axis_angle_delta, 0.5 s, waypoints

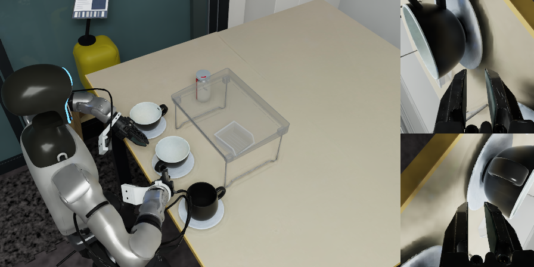R 249 -67 43, 50 65 -58, 22 55 80, 15. L 256 95 48, 50 -65 -56, -28 50 -82, 17. Camera -50 -730 1020, 36 58 -73, 85 -52 1

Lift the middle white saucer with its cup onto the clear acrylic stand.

right position: 0.0 -0.1 0.0; rotation: -0.66 0.20 -0.72 0.2; gripper: 1.5
left position: -0.6 -0.8 -0.7; rotation: 0.58 -0.39 -0.72 5.6; gripper: 1.7
